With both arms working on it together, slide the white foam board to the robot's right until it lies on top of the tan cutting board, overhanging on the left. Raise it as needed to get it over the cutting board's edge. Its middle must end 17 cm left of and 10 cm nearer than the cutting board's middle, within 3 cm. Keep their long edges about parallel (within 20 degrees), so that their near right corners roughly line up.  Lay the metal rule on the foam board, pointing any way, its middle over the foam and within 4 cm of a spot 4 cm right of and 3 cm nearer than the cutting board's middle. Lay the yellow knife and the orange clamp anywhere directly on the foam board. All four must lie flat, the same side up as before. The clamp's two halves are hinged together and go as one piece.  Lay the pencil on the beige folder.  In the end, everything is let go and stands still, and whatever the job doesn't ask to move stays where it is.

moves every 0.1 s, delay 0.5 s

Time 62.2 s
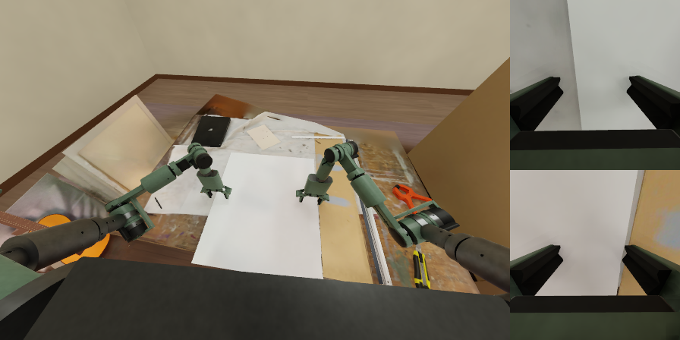C549 R563697361497600501599503483077e605628297 L448697371510599498598490485080e387624318 E505550

R509503498
R506503499
R504502500
R503502500
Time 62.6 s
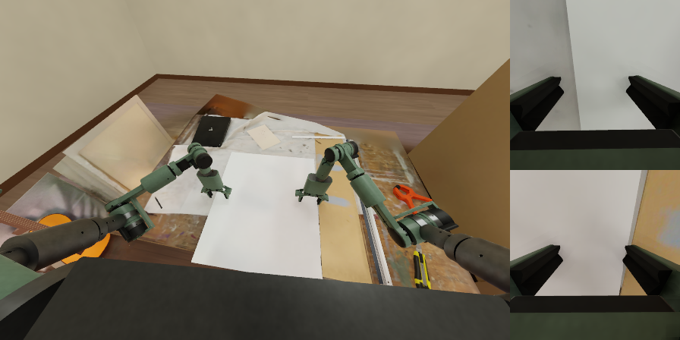C549 R562697361495600501598505482078e604628296 L448697371510599498598490485079e387624318 E505550

R503502500
R503502499
R503494500 L500495500
R503486500 L500489500
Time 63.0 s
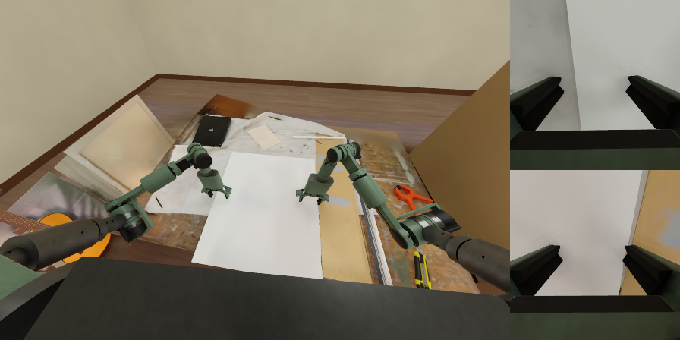C549 R562697361494600501598507482078e606629296 L449697371511599498598489484079e387624318 E505550

R502477489 L499485505
R497470480499500502500 L499484510 B500500494
R494482460498499504500 L499486515500502500500 B500500494
R493496443497499504500 L498490518500503500500
R492502436497499504500 L498492520501503500500
R492502434497499505500 L498493520501503500500
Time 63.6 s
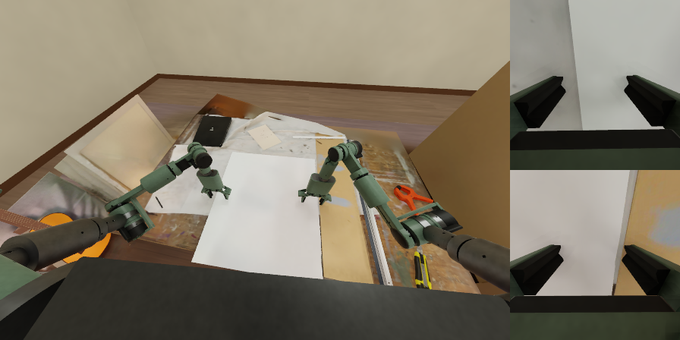C549 R564694360496600501598504483076e607629295 L448695370510599497598490484076e387623318 E505550

R491502432497499505500 L499495514
R491502433497499504500e499517448 L499496509
R491502434496499505500e498514446 L500498505
R491502434496500505500 L500500502
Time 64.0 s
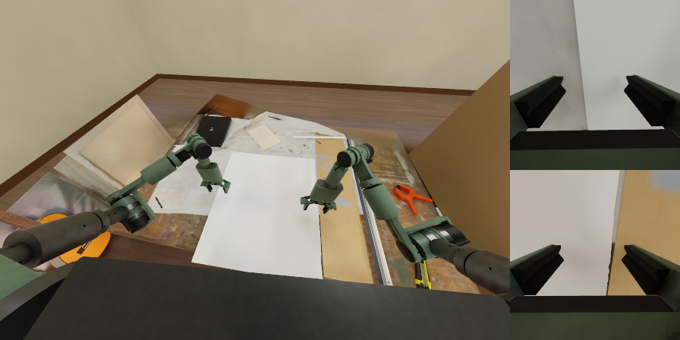C549 R563687345491600498598508483076e609633288 L448690375510599497598490481076e388620323 E505550

R491501434497500505500
R491501434497499505500
R493502444497499504500
R495501455497499503500
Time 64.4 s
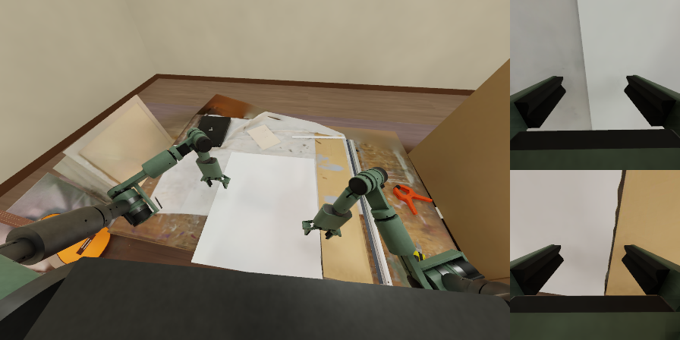C549 R558687313483598494598515485076e611642264 L447688382510600497597490479076e389617327 E505550

R497501470
R498501482
R499500492
hold
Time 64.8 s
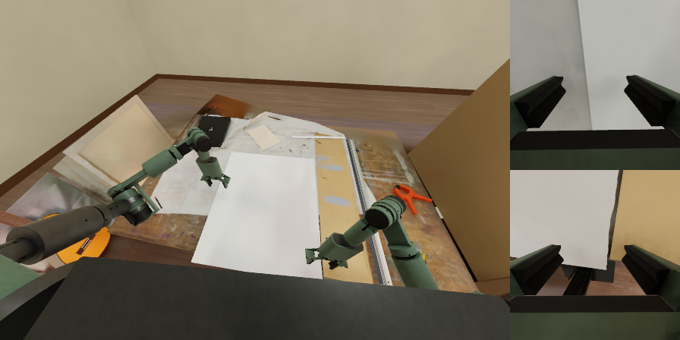C549 R554687286476597489596522484076e612644242 L447688382510599498597490479076e389616327 E505550

hold
hold
R496507500
R492514500500500501500
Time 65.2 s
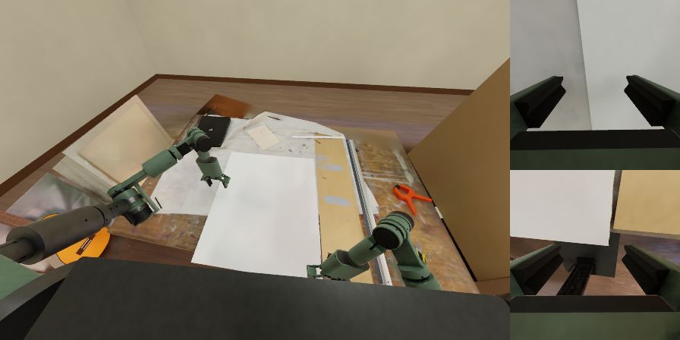C549 R553688275474596487596524484076e613644232 L447688382510599498597490479076e389616327 E505550

R493517499
R495518499
R495515500
R494511501
R489506502
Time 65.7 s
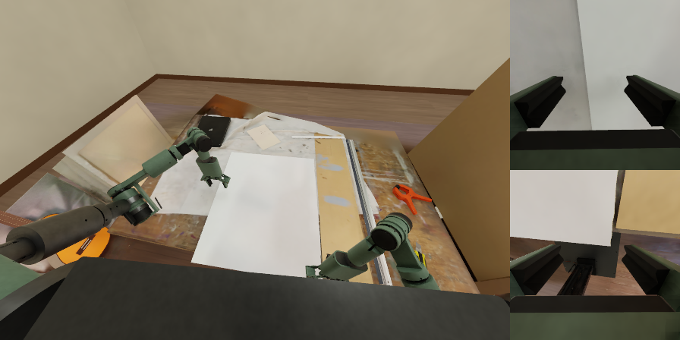C549 R551689275474596487596524484076e613644231 L447688382510599498597490479076e389616327 E505550

R485501502
R484499503
R484500504
R484500504
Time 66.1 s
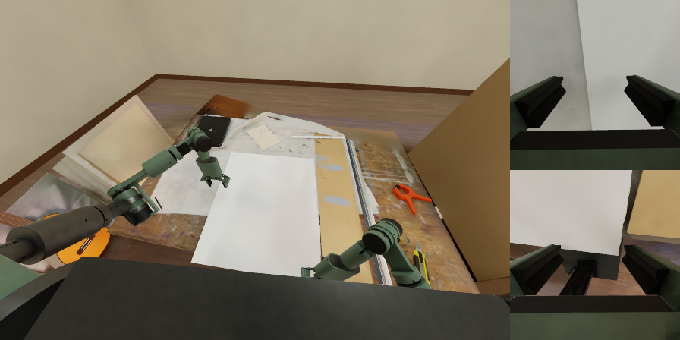C549 R549696275473596487596524484076e613643228 L447688382510599498597490479076e389616327 E505550

R484500503
R490491502
R497482501
R502476505
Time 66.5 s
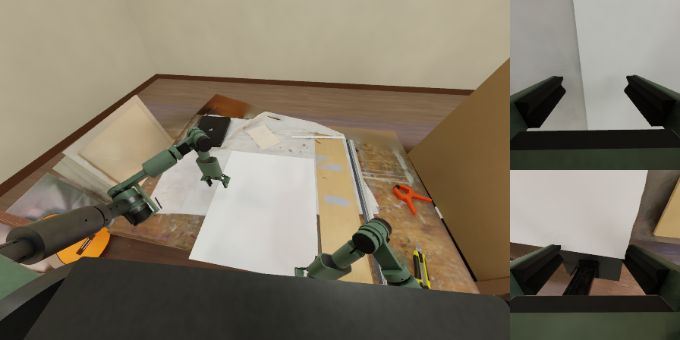C549 R543697275474596487596524484076e608644230 L447688382510599498597490479076e389616327 E505550

R506472510501501500500
R510483531502501498500e501501535
R513495550503501497500e504500547
R515499561503502497500
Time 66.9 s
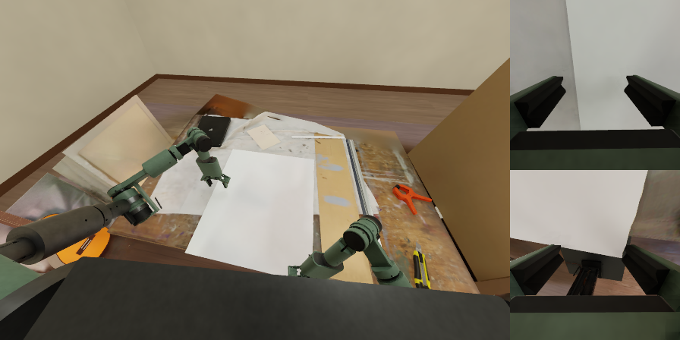C549 R538695276474596487596524484076e604644233 L447688382510599498597490479076e389616327 E505550

R515501562503502496500
R515501564504502496500
R516500564504502497500
R517500565503502496500
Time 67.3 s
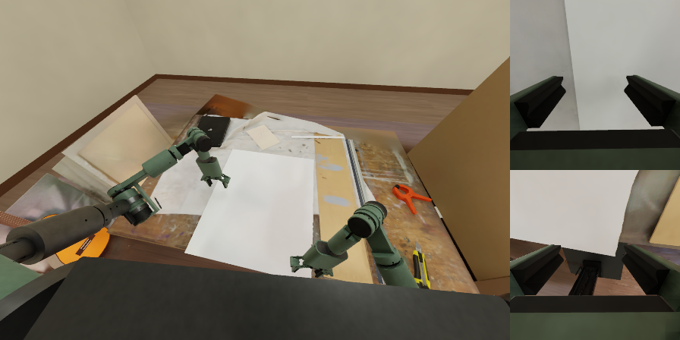C549 R540686285475596489596523484076e602645244 L447688382510599498597490479076e389616327 E505550

R516500564503502496500
R515500564503502496500
R516501562503502496500
R513499552503501497500
